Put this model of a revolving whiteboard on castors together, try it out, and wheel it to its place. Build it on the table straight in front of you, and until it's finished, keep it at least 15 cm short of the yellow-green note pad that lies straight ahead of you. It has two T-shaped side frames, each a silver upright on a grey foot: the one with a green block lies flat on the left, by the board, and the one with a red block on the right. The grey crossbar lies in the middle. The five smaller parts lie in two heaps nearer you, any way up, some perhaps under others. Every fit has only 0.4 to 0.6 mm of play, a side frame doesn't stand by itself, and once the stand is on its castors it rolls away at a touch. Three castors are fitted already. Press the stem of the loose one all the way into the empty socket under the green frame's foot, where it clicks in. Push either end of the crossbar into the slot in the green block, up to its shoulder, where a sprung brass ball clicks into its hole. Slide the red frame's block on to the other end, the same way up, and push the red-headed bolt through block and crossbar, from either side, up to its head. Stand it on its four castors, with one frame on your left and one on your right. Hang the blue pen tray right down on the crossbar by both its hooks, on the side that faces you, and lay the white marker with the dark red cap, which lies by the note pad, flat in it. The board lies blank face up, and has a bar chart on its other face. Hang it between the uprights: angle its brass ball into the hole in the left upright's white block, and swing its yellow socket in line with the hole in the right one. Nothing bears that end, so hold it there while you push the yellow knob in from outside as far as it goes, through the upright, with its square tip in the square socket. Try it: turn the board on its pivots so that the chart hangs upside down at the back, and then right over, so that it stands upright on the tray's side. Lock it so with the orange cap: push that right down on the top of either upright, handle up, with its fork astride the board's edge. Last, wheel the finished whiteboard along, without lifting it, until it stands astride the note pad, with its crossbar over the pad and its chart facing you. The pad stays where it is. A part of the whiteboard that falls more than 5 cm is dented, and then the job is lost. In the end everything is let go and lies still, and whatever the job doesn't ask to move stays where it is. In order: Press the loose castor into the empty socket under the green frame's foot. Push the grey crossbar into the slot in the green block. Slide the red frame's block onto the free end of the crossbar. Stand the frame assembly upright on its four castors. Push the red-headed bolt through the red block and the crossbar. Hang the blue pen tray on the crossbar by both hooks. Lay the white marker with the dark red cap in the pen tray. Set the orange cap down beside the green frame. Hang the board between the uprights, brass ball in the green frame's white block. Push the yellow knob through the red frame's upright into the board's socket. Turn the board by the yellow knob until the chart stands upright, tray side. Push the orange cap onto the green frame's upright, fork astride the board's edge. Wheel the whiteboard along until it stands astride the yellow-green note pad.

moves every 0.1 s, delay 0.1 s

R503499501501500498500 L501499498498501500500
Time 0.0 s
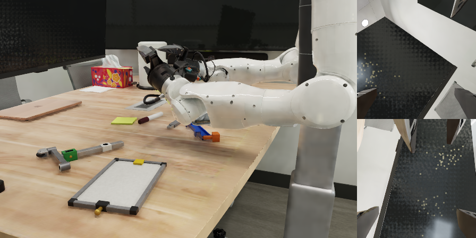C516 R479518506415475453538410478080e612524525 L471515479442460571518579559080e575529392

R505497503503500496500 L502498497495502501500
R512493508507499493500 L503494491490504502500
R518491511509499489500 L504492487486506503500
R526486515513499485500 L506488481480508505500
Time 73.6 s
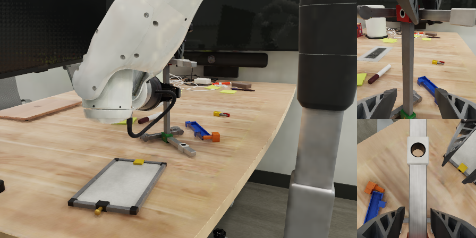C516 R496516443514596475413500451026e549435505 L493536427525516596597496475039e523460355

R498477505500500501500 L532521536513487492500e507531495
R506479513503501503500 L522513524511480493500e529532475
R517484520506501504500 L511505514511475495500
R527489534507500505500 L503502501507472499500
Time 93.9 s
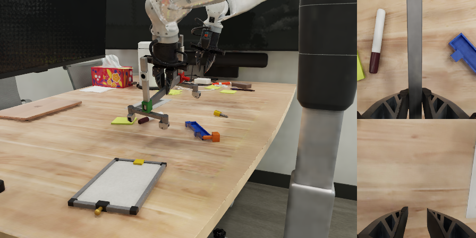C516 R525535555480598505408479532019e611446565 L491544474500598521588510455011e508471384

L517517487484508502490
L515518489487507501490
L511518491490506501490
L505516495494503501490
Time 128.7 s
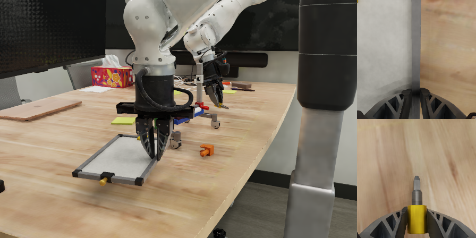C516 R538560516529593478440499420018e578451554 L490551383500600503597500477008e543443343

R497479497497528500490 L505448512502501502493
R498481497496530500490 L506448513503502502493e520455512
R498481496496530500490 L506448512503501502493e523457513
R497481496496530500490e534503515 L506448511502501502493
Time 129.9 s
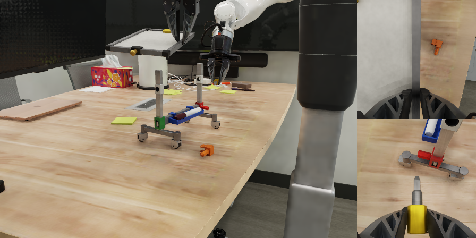C516 R534537508479587454409499541018e612451565 L503500412500598522595506469008e560413351

R496486490497520501490e519512501 L519496548506507499493
R498495489497511500490 L521501548506508498493
R497498489499503499490 L522503548505508498493
R496499492 L522508547504508497493
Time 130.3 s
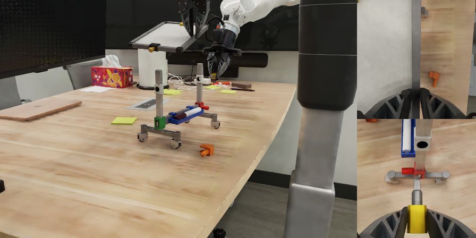C516 R532534505470585457418500557018e617453566 L512500432506595530592507461008e552413354

R497500493 L523511546503509497493
R499500497 L517515546502510496493
L512517547501511496493
L505521539501508496493
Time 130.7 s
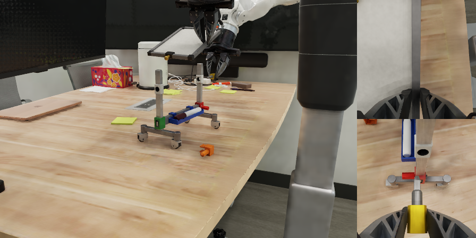C516 R531534503470585457418500557018e615453566 L519505452515594532586504449008e540412365

L502525530501507497493
L498528514500504498493
L496529502
L495525496e486515500
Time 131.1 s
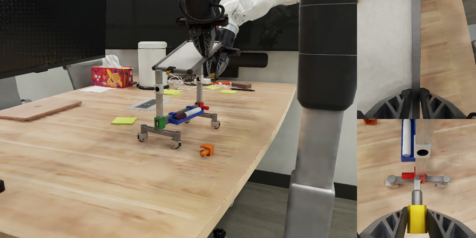C516 R531534503470585457418500557018e615453566 L519516458520593531583501444008e529413375

L496521495e488514497
L497513499
L497508500
L497503501
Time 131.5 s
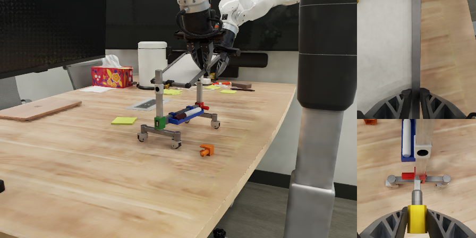C516 R531533503470585457418500557018e615453566 L518522457520593531583501444008e526416375

L498501501
L498499502
L498499502
L498499502
L498499502
L499499501
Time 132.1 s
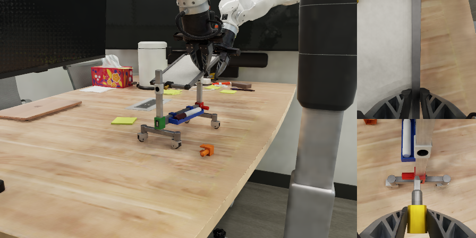C516 R531533503470585457418500557018e615453566 L518523457520593531583501444008e525417376

L499500501
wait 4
L499500500
L497500500499499499493
L495500499498499499493
L494501498497499500493
L495503496496500501493
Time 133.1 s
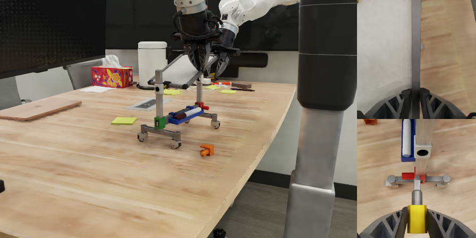C516 R531533503470585457418500557018e615453566 L515523457520594529583500445008e525416377

L497503495496500502493
L498502496
L499503497497500502493
L499505497495500503493
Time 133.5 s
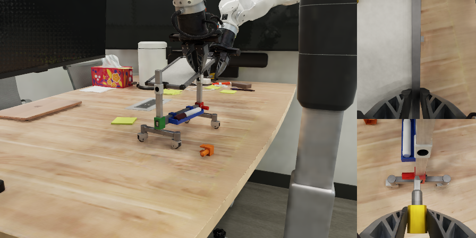C516 R531533503470585457418500557018e615453566 L514524455517595525584499445008e524415380

L500506498495500503493
L501507499494500503493
L501507499494501504493
L501506500494501504493
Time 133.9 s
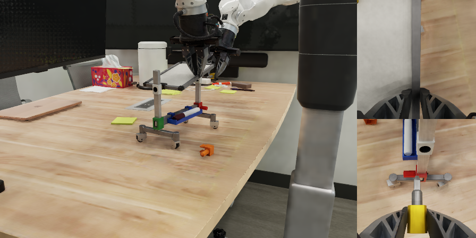C516 R531533503470585457418500557018e615453566 L514526455512598517584500445008e524414385

L502507500494500503493
L502507500494500503493
L501507500494500504493
L501507500494500504493
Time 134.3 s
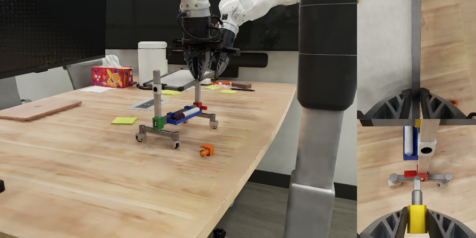C516 R531533503470585457418500557018e615453566 L514529455506599509584500445008e523413392

L501507500494500503493
L501507500494500503493
L501505500495501503493
L502504500496501502493
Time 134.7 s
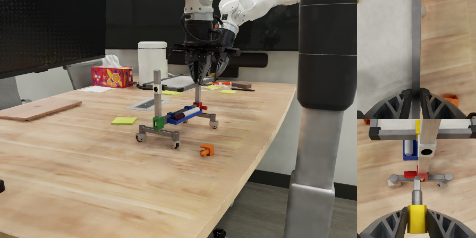C516 R531533503470585457418500557018e615453566 L514531455501600501583499445008e522412398

L501502500e497504502
Le497504497
hold
hold
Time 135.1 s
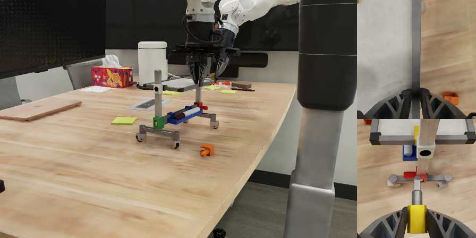C516 R531533503470585457418500557018e615453566 L514532455500600499583499445008e521413399

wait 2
R497501498
R494501496500499501490 L500500501501499500493
R489501494500498502490 L500499501
R486501491499498502490
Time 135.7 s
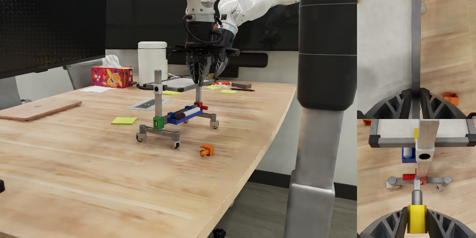C516 R528534502470585456417499556018e612452565 L514532455500600500584499445008e521413399

R488502492
R492502494500498501490
R496501497
R498501499
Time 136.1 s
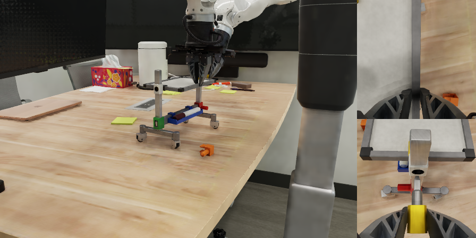C516 R525534499470584455416498554018e608452565 L514532455500600500584499445008e521413399

hold
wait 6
R499500498
R499500497
R498500495
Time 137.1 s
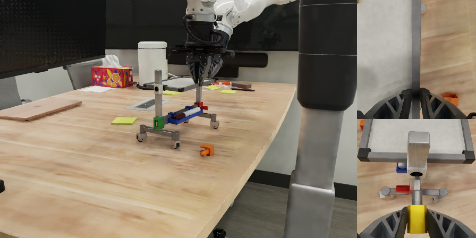C516 R524534499469584455416498554018e607452565 L514532455500600500584500445008e521413399

R497500494
R498500495
R498500495
R497500495
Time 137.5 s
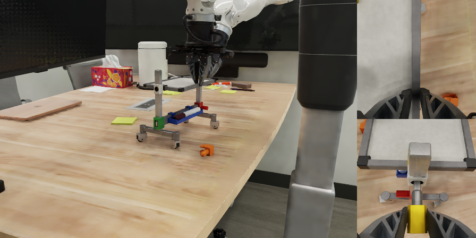C516 R523534497469584455416498554018e605452565 L514532455500600500584500445008e521413399

R498500496
R498500496
R497500494
R498500495
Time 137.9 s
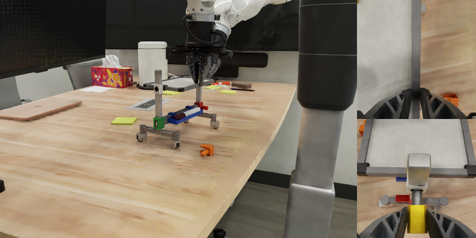C516 R522534495469584455416498554018e602452564 L514532455500600500584500446008e521413399

R498501495
R497501495
R498501496
R498501496
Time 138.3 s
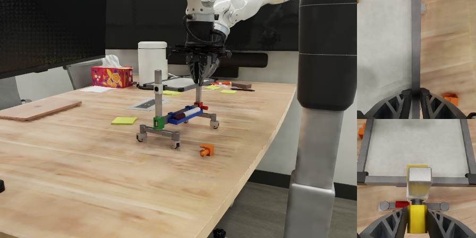C516 R520534493469584455416498554018e600452564 L514532455500600500584500446008e521413399

R498499494500501500490
R499498495
R500498495
R499497494
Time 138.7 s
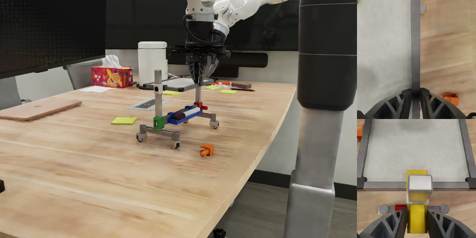C516 R520534492468584456417498555018e599452563 L514532455500600500584500446008e521413399

R500498495
R500500500500500500490
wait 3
R500500499500500500514 L500500501501500499516
R500500499500500500513 L500500500500500500516
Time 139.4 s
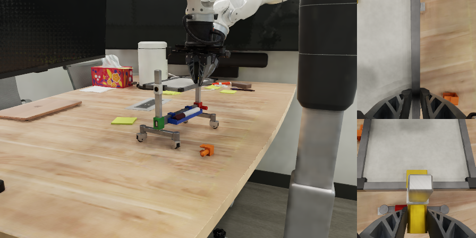C516 R519534492468584457417497555019e598452563 L514532455501600500584500445011e521413399

R501500499500500500510 L499500498499499500512
hold
R501498501499500500500 L499496499
R501497502 L500492499
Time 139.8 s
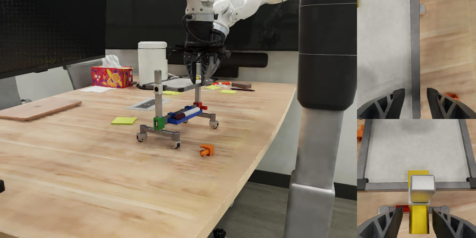C516 R520534491469584456417498555029e600452564 L514531455501600500584499446023e522413397

R501496504493500505500 L498486495503500499500
R502495505487500508500 L497482489505501497500
R506501509482501510500 L494487471512501491500
R505503509477501513500 L492493457519501486500
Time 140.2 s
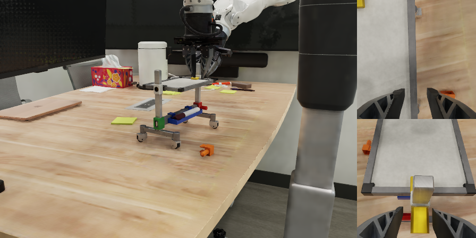C516 R519530491460570441415496553029e607455565 L513525450507599510582500443023e526415383

R506507511475502512500 L492497446522499483500
R506508512476502512500 L490498444524500482500e532556411
R506509509479501511500 L488506444525499482500e530567428
R506511506482501509500 L487513447525499483500
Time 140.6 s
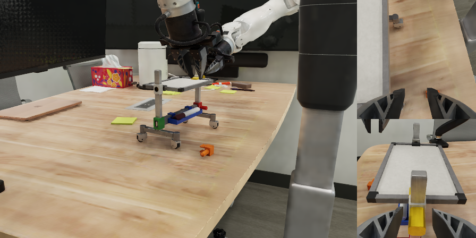C516 R520529494449535422416497554029e615462566 L510525428533585542579498439023e535432353

R503510501488500504500 L489529454520499486500
R502510497494499501500 L489543461516498489500
R500505496e498508499 L495556469512499490500
R499503497e501506499 L497563473509499491500
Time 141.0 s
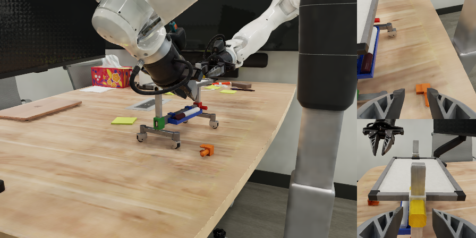C516 R520531493447522418416499554029e613466566 L506538412545564562579503439023e534452346

R501503499 L503562479506500492500e455519536
R501503500 L507561482504500492500e465535531
L510541491501500494500
L510523500
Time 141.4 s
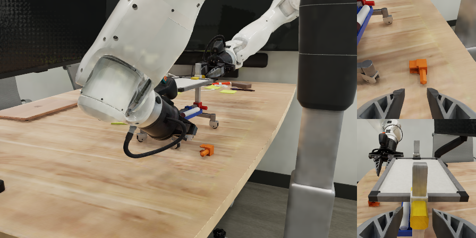C516 R521532493448522418416499554029e613468565 L507559407550555567579501439023e523458355

L506510504
L504504503e506508494
L503502502e506507493
hold
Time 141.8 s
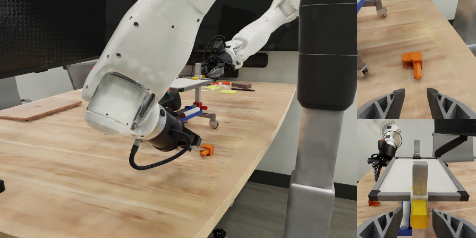C516 R521532493448522418416499554029e613468565 L508561408551555567579501439023e522462356

hold
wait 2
R499501499 L504503504500499500507
R498501498499500499500 L507506508500498499507
R497501496 L513511513500497499500
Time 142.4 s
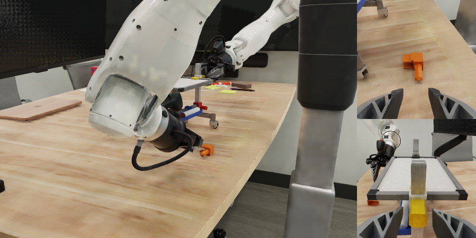C516 R520532493447522418416500554029e613468565 L509562410550555568580501440029e523463355

R497501496499499498500 L516516517500496499500e505510495
R498500497 L516513516501498498500e505511496
R499499498 L512510513
L508508510
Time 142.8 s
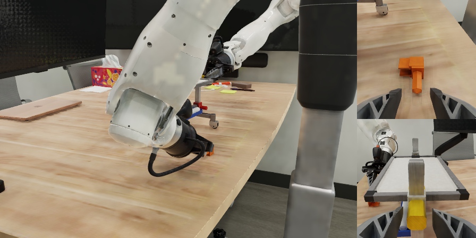C516 R519533492448523418416502554029e612468565 L514568416548554569582500443030e524466355

L507506509
L505504506
L503502503
L501501501e503503497
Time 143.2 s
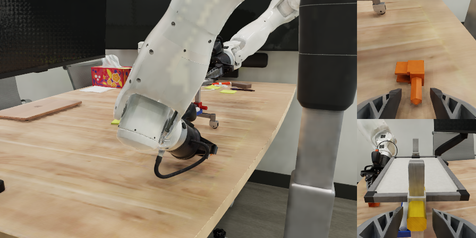C516 R519533492448523418416502554029e611468565 L516569419548554569582500443030e523467355

Le504502496
hold
hold
hold
